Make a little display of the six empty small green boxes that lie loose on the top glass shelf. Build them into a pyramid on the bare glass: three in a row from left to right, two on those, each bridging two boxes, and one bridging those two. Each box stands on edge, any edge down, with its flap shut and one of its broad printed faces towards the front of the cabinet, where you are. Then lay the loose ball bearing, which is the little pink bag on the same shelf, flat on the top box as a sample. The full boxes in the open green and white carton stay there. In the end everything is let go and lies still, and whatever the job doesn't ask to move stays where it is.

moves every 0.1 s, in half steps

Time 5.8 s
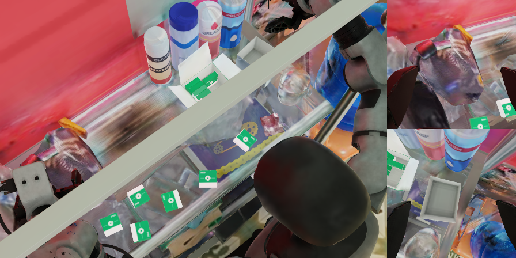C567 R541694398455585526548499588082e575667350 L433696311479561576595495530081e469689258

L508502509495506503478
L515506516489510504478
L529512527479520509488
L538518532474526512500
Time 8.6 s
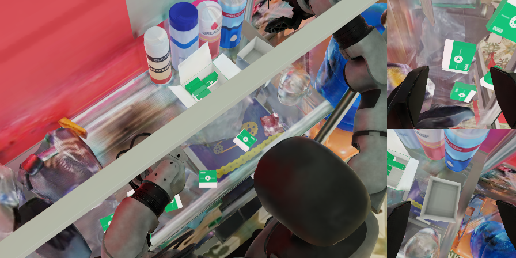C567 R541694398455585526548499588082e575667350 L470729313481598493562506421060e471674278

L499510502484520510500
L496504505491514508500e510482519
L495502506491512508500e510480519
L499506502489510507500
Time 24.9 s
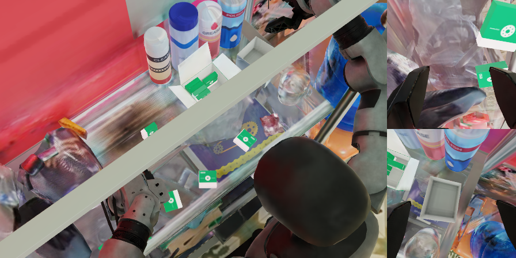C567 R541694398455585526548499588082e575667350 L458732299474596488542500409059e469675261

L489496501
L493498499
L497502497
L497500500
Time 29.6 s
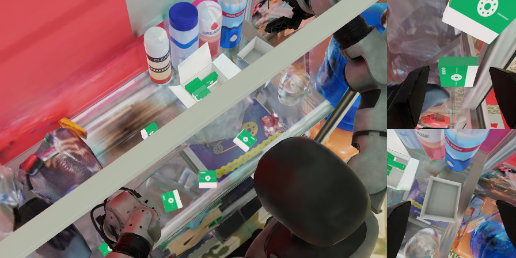C567 R541694398455585526548499588082e575667350 L457737286478596480566500425059e470674256

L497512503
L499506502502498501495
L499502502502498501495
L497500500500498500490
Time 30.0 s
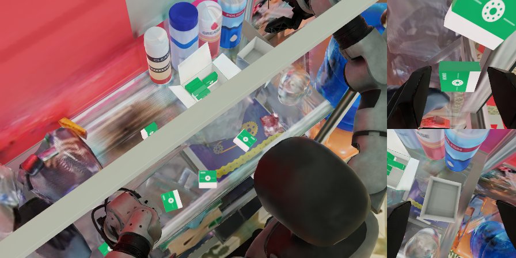C567 R541694398455585526548499588082e575667350 L457738286477596481567501426053e469674257

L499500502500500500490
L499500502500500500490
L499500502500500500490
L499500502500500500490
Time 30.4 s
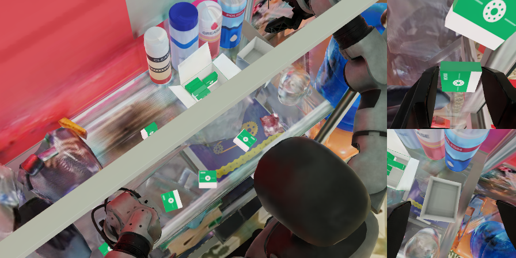C567 R541694398455585526548499588082e575667350 L457738286477595481567501426039e469675257

L499500502500500500490
L500500500500500500490
L500500500500500500495
L500500500500500500495
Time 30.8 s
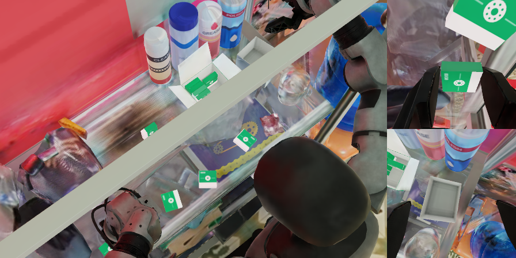C567 R541694398455585526548499588082e575667350 L457738286477595481567501426037e469674257

L500484503501498498495
L503470505504496495505
L503474505504498495500
L502488504
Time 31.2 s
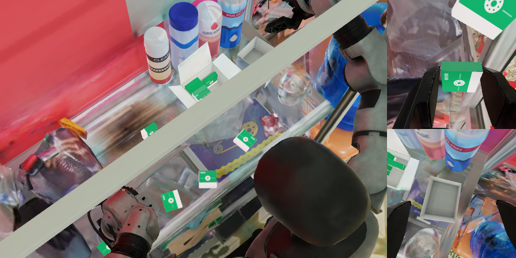C567 R541694398455585526548499588082e575667350 L456735286479596482568501427037e470673256

L503498503
hold
L500496503
hold
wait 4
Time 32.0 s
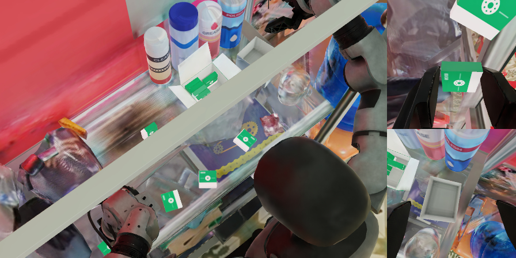C567 R541694398455585526548499588082e575667350 L457735287480596482568501427037e470673255

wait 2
L503490508511492491500
L508480515520484480500
L516474524528480474500
L518476531530480471500
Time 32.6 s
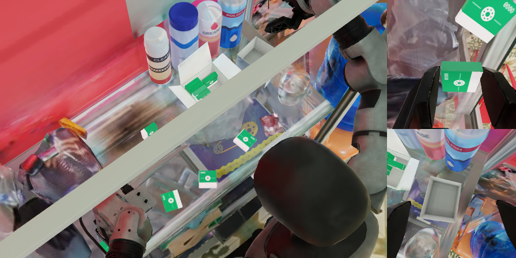C567 R541694398455585526548499588082e575667350 L459731289492599492574501433037e471672252

L521478537532478472500
L520480541532476475500
L523484544534476476500
L523486544534474476500
